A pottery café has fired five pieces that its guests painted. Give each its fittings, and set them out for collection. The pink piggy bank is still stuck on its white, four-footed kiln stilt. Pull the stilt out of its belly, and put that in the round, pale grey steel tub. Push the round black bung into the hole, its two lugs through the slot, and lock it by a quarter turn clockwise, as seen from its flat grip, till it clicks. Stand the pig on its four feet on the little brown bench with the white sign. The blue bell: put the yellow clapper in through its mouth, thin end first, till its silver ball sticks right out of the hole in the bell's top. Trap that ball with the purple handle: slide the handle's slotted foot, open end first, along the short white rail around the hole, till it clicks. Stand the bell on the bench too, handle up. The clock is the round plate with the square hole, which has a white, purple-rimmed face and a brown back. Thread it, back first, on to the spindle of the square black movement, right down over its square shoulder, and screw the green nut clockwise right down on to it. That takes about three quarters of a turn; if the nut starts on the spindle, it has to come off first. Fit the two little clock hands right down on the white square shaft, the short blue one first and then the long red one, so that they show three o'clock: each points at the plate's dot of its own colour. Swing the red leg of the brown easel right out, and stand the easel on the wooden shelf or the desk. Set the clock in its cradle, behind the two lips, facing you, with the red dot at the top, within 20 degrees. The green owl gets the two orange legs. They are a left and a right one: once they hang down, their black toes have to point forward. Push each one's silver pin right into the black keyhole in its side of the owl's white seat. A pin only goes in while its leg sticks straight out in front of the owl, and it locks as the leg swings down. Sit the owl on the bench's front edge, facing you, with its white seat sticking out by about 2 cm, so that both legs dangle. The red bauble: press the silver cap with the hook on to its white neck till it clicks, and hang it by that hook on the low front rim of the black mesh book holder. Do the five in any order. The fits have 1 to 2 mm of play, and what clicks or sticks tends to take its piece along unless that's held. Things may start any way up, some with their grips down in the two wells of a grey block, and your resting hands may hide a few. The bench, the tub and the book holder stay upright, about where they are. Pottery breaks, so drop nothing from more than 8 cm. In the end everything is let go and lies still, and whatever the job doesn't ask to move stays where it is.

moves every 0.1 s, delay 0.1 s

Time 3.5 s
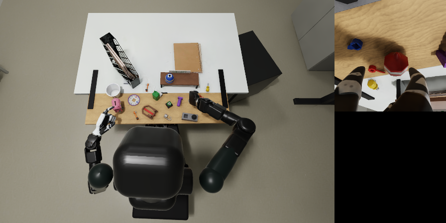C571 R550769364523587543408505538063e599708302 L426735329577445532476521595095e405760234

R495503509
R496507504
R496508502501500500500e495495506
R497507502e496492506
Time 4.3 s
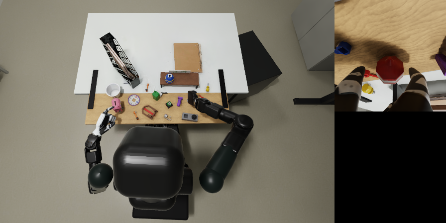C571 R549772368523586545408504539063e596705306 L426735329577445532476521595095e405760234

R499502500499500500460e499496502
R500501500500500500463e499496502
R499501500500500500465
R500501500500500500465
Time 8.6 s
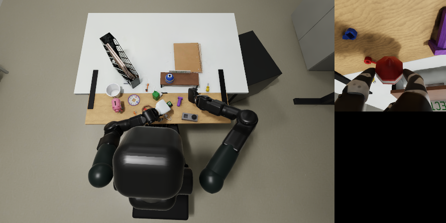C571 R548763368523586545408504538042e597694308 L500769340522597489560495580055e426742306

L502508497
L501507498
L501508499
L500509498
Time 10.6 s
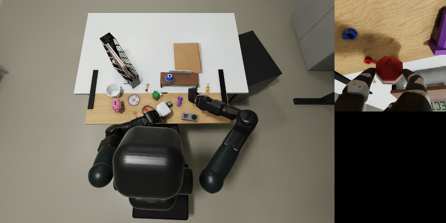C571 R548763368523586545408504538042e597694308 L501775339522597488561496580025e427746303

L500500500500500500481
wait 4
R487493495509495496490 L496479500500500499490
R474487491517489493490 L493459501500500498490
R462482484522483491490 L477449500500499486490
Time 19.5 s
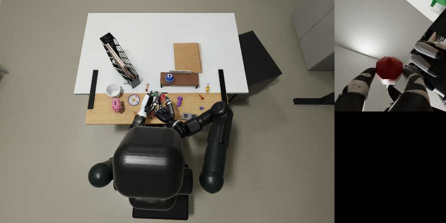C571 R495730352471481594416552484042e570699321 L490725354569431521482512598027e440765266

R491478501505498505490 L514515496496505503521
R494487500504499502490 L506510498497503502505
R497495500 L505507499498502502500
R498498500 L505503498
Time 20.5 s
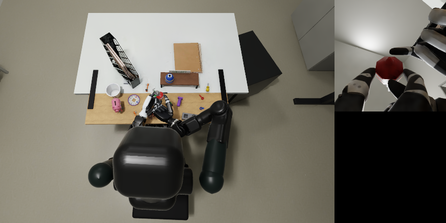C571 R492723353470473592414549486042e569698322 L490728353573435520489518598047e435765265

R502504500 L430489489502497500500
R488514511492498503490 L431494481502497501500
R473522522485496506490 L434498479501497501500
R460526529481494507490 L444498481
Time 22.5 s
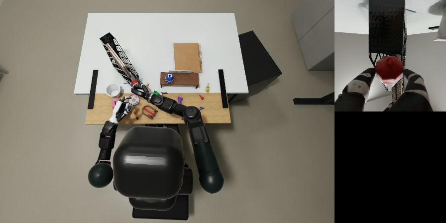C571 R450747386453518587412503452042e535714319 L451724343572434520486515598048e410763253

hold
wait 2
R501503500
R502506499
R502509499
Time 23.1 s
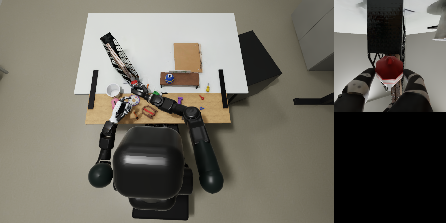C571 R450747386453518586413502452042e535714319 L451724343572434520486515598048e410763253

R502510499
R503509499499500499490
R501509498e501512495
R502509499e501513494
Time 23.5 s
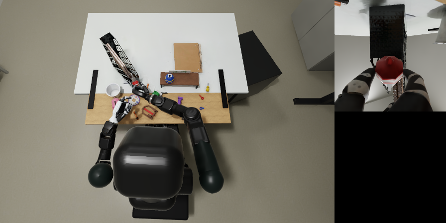C571 R451749386453518586412502452042e535716319 L451724343572434520486515598048e410763253

R504514498498501499490
R503514497
R502511498
R502510499499501499490
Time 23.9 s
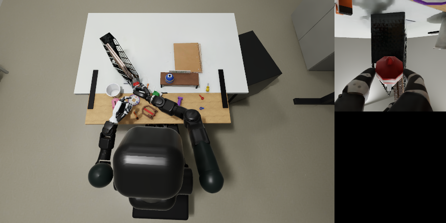C571 R452753386453520586412501452042e536719317 L451724343572434520486515598048e410763253

R502509499
R501509498
R502509499e499511494
R502509498e500512493
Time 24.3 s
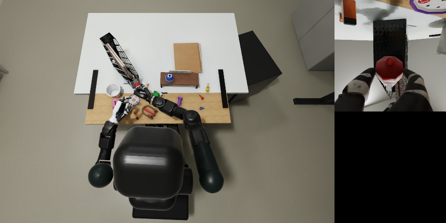C571 R453755386454520586412501453042e535721316 L451724343572434520486515598048e410763253

R502513497498500499490
R502512497
R500508499
R499508500
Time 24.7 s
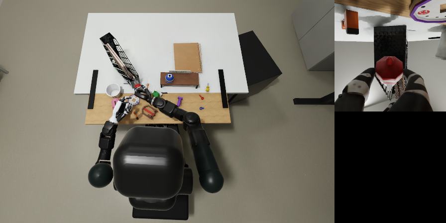C571 R454759386454522586412501453042e535724314 L451724343572434520486515598048e410763253

R498509500
R498506499
R498506498
R499507498e496509493
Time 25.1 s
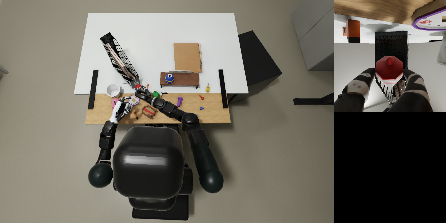C571 R454761386454522586412501453042e533725313 L451724343572434520486515598048e410763253

R499509498e496510492
R500511496
R499511496
R499509498
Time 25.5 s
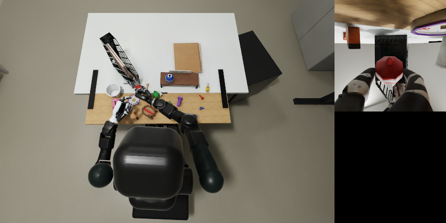C571 R454763386454522586412501453042e532728311 L451724343572434520486515598048e410763253

R499509498
R499506498
R500507498
R500509498
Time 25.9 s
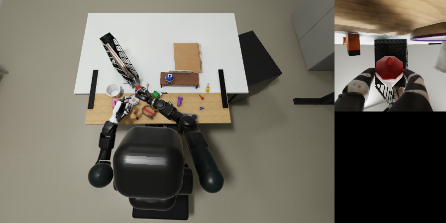C571 R454765386454521586412500453042e530728311 L451724343572434520486515598048e410763253

R500509498
R500507497
R500505497
R500504498
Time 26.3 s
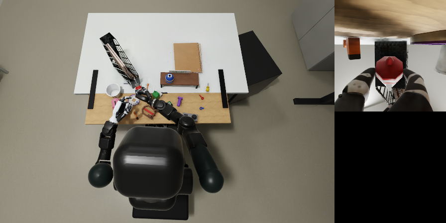C571 R454766386454521586412500453042e529729310 L451724343572434520486515598048e410763253

R501504499
R500504498
R500503499
R500503499
R500502499
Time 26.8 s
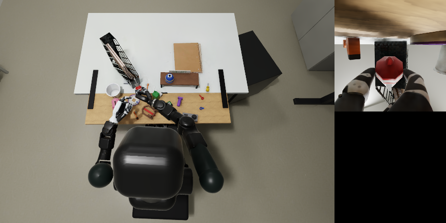C571 R454766386454520586412500453042e529729310 L451724343572434520486515598048e410763253

R500502499
R501502499e501504497
R501502499
R501503499
hold
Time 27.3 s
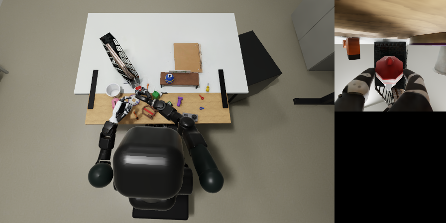C571 R454767385454521586412501453042e529730309 L451724343572434520486515598048e410763253

R500497502
R499494502
R498495502
R500497502
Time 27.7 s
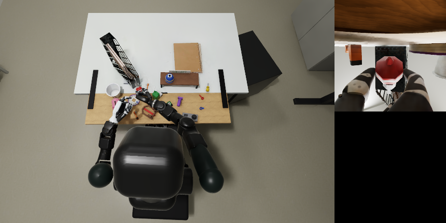C571 R454768385454522586412501453042e529731309 L451724343572434520486515598048e410763253

R499498500
hold
hold
R501496502 L504499499502495510494
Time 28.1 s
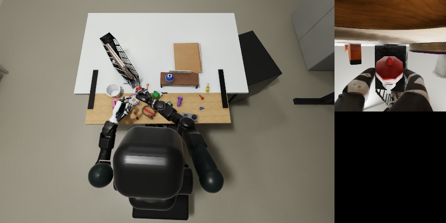C571 R454768385454522586412501453042e529730309 L451724343572434520486515598048e409763253

R502492503501501500490 L508497497504490520494
R502489503 L512493495508487526500
R502487502 L515492495511486528500
R503486503 L516491495514487527500
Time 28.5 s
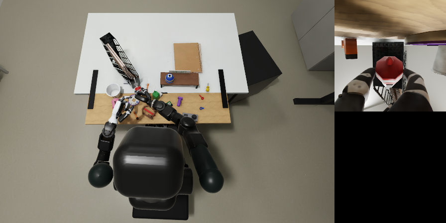C571 R453766384454522586412501453042e530730310 L453722343584455529467499595048e407762253

R503484503 L517492495516487526500
R503481504500500500490 L517493495518488525500
R503478505 L518492494519489524500
R523473494494496506490 L517494496520490523500e516505500
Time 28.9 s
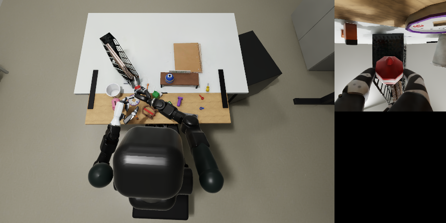C571 R453761384454523586412501452042e536729311 L458720342590481540456461581048e407762254

R544471483488492511490 L517495496522491522500e518506500
R563474479487490514490e582506496 L516497498523492521500
R572481479487490514490e580507487 L515499498523493521500
R568482474489489514490 L515499498524495521500
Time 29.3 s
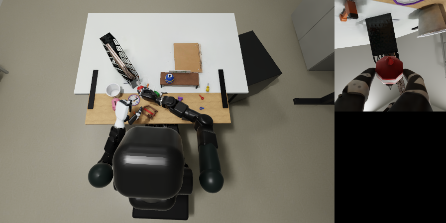C571 R464746375437524574422478441042e556728312 L464717340587495549465424554048e411763254

R562477471492489515490 L515499498525496522500
R555472469495489515490 L514499500525497522500
R550471466497488515490 L513498500526498521500
R544472462499488514490 L513498500526500521500
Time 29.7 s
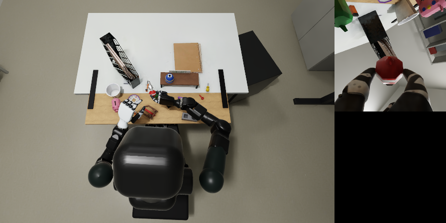C571 R485733359418511555446454429042e580729303 L470716338584500554492401513048e408762259

R539474460501488513490 L513498500526501522500
R529479462502489511490 L512497501527502522500
R521484467502491508490 L512496501527503522500
R511491474502494506490 L511496502527504523500
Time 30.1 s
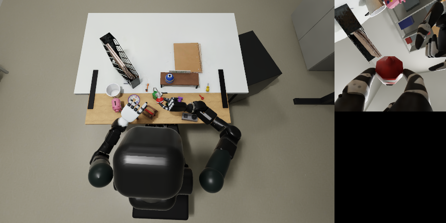C571 R495723343409496541466450420042e590729297 L475715337584503553520406474048e403757269

R503495479502495505490 L511495501527505523500
R500498488501497503490 L510495502525505523500
R500499495 L510495502524506522500
R500499498 L511495503520506519500e482470535
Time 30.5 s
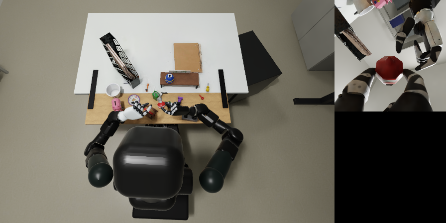C571 R496722338408492537471450418042e592730294 L478714336586509550540427444048e398751280

R499499498 L513496506516504515500e487472533
R499499498 L514498508509502509500
R500499498 L515500510503501503500
L510500506
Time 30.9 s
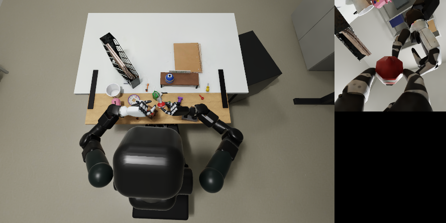C571 R496721338408492537471450418042e592730294 L483713338587515548548446431048e395743290

L506500503
L502500501
L502501501
L501501501
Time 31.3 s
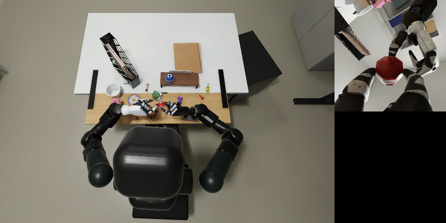C571 R496721338408491537472450418042e592730294 L485713339587515548547446430048e397745290

L501501501
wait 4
L500501502492496489500
L500502503484492478500
L501507501478491473500
L502509501476491472500
L509507505483494479500
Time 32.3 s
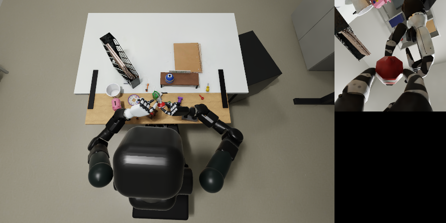C571 R496721338408491537472450418042e592730294 L485714342582502557534418453048e406753283

L517505509491497487500
L514501510496499494500
L510499506
L505498502
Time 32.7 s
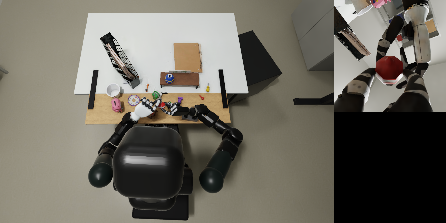C571 R496721338408491537472450418042e592730294 L490715344581497559525411461048e415758279

hold
hold
hold
hold
L500500500500500500460
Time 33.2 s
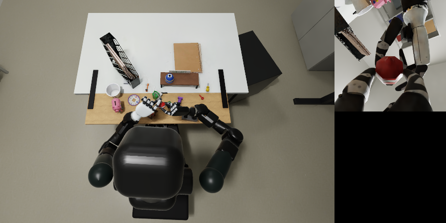C571 R496721338408491537472450418042e592730294 L491715344581497559525411461048e416758280

L500500500500500500460
L500500500500500500481
L500500500500500500481
L500500500500501500481
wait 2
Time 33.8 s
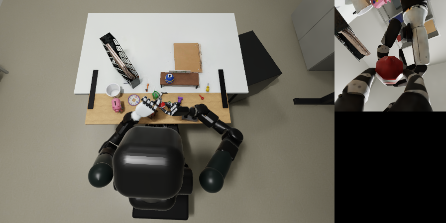C571 R496721338408491537472450418042e592730294 L491715344581497559525411461025e416758280

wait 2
L499500500504501505490
L500500500508503510490
L500499500510504512490
L500498501511504512490
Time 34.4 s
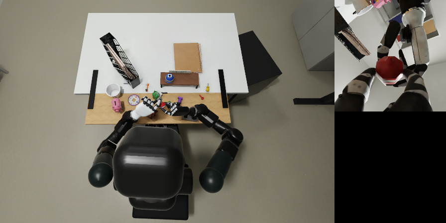C571 R496721338408491537472450418042e592730294 L491715344583500556531417453025e413756283

L500498500511504512490
L500498501510504512490
L500497501510504512490
L500497501511503512490
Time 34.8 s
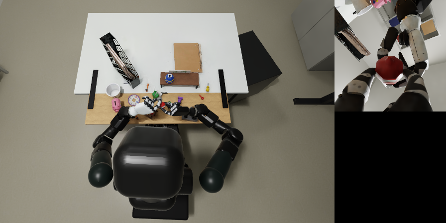C571 R496721338408491537472450418042e592730294 L491714344585504552538428442025e408751289

L500496500511503512490
L500496500511504512490
L499497500507503508490e487483514
L499497501503501503490e492490507
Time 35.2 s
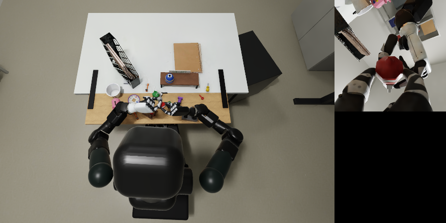C571 R496721338408491537472450418042e592730294 L492714344587510549545443431025e404745295

hold
hold
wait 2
R498493506 L502506495
R496485511 L505513489500500499490
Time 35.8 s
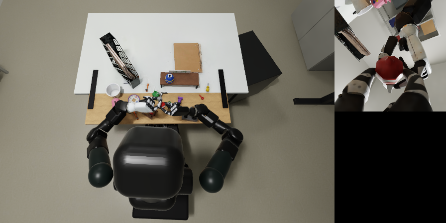C571 R496721338408491537472450418042e591730294 L492713344587510548545446429025e403743296

R495480513 L506518487
R494478513 L507521486
R496479511 L508520486498502502490
R496476513501502503490 L511522483498504503490e499505493
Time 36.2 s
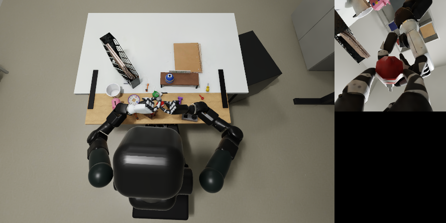C571 R494720339406495535472450418042e591728297 L490715344585506553546445431025e403745294

R497473514502503504490 L513523481498505504490e500504493
R497472515502503505490 L514526479498506505490
R497471516502503505490 L515528476498507506490
R497468516503503506490 L516530476497508506490
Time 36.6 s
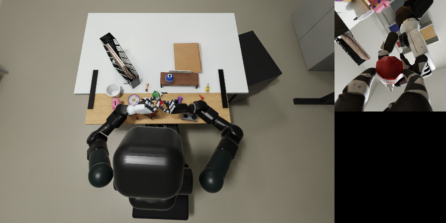C571 R493720340406499533472449419042e591726298 L489715344583502556548444432025e402746292

R497465517503504507490 L518532475497508507490
R498463518503504507490 L519533473497509507490
R498464518504504508490 L520532473497509507490
R499463517504505508490 L520532474497510508490
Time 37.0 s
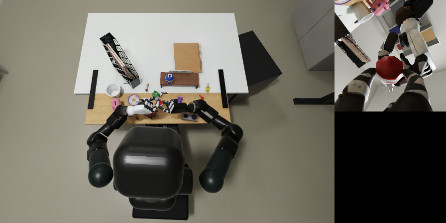C571 R493721340405501532472449419042e590726299 L488715344582501557548444433025e402747291

R499463517504505509490 L521531474496510508490
R499463517504505509490 L521531473496510508490
R500463518504505509490 L521530473497510508490
R500463517504505509490 L521530473497510508490
R499463516505505509490 L521530473497511508490
R499463516505505509490 L521530473497511508490
R500463517504505509490 L521530472497510508490
R500463517504505509490 L521530473496510508490
R502472510505505509490 L517521480497510509490
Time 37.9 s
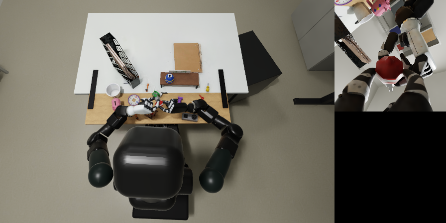C571 R493721340405501532472448419042e590726299 L488716345582501558548443433025e402747292

R504480505505504509490 L515514485497510509490
R506486503504504508490 L513509488497510508490
R504486504503503506490 L511510487498508506490
R504490502502503504490 L508508491498506505490
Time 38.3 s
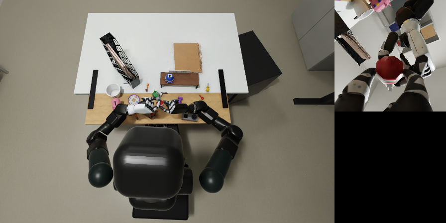C571 R494720340406496535472449419042e591727297 L490715344584506553547444432025e402745294

R504494500502502503490 L506505494498505504490
R504497499502502503490 L505502496499504503490
R503500499502501502490 L503500498499503503490
R502502497 L502499499
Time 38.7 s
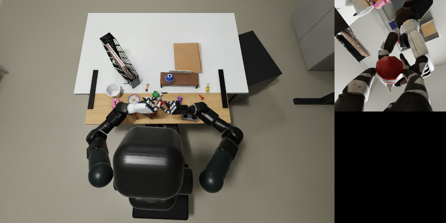C571 R495720339407493536472449418042e591728296 L491715344586509550546444431025e402744295

R502501498 L501499500
R502502498 L500497501
R502504496 L499496502
R501505496 L499496502
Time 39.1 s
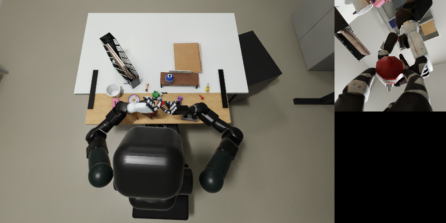C571 R495720339407492537472450418042e591729295 L491714344587510549546445430025e402742297

R501505496 L499496502
R501504496 L499497502e495494504
R500504496 L499497502e496495503
R500504497 L498497502
